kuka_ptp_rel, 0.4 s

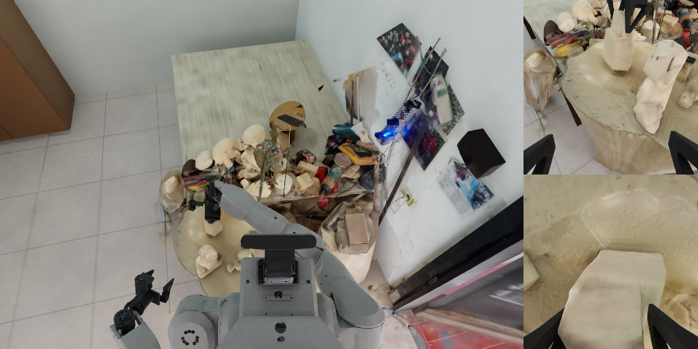R joints -46 5 60 71 41 -53 90, 511 285 164, -10 26 -96, 99 13 -7, 60. L joints -45 -4 55 -134 11 20 69, 214 434 235, 84 -33 -43, -37 -93 -1, 89. Camera -142 28 1487, 56 2 -83, 1 -100 -1

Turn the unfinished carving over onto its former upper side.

R: PTP_REL {A1 3.30, A2 -0.21, A3 -7.16, A4 -1.26, A5 -12.73, A6 8.70, A7 -5.94}
R: GRIP(18.6)
L: GRIP(89.4)
